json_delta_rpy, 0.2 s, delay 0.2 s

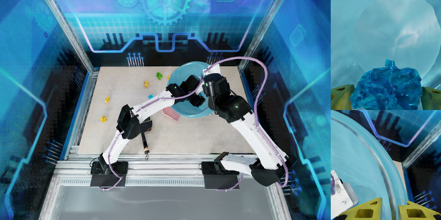R 305 -230 405, 90 -23 -36, -6 -90 44, 8. L 357 -186 200, 42 -55 -72, -80 -60 -1, 57. Camera -171 -9 967, 50 1 -87, 0 -100 -1

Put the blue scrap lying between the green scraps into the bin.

{"right": {"position": {"x": -0.3, "y": 0.0, "z": 0.2}, "grip": 0.00}, "left": {"position": {"x": 1.7, "y": -3.2, "z": -4.3}, "rotation": {"roll": 0.2, "pitch": -0.1, "yaw": 0.0}, "grip": 0.58}}
